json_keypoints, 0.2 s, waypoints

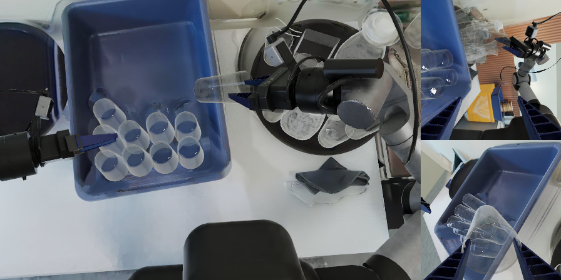R 445 -74 278, 32 76 -56, 60 -63 -50, 62. L 353 201 287, 22 -96 -19, -13 -22 97, 82. Camera 120 12 1269, 21 -1 -98, -7 -100 0
{"right": {"points": [405.6, -165.1, 346.1, 420.1, -48.3, 298.9, 469.0, -99.6, 258.0]}, "left": {"points": [326.0, 315.3, 309.1, 346.2, 189.4, 336.0, 359.7, 211.7, 237.6]}}

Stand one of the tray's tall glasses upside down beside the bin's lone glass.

{"right": {"points": [366.5, -148.2, 329.0, 396.1, -35.1, 295.1, 420.2, -56.6, 269.4]}, "left": {"points": [335.2, 284.5, 295.8, 353.8, 163.6, 340.2, 358.1, 169.3, 239.8]}}
